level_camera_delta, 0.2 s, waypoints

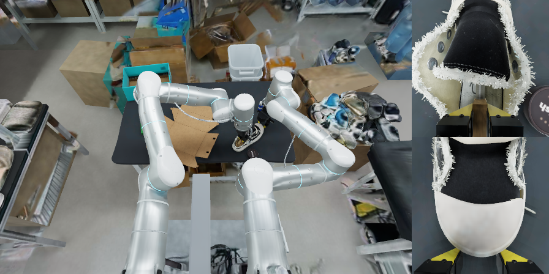R 365 1240 869, -11 99 -9, -66 0 75, 37. L 208 1200 727, 10 99 9, 67 0 -74, 14. Camera 1266, -2 85 53, 100 2 0

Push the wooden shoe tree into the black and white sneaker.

R501499501500500500499 L497504500501500499486
